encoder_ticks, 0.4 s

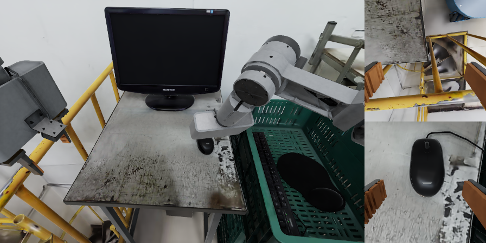R joints -135 -96 45 -103 74 44, 670 -80 96, 51 8 -86, 16 -99 0, 64. L joints -69 69 -73 -118 110 42, 502 250 221, 1 0 -100, -99 17 -1, 68. Base. Camera 296 0 482, 75 1 -66, 0 -100 0
516,958,2564,882,2890,2548,64,1264,2837,1216,703,3296,2527,68,0,0,2048

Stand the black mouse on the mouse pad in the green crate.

481,942,2526,863,2866,2532,63,1264,2837,1216,703,3296,2527,67,0,0,2048
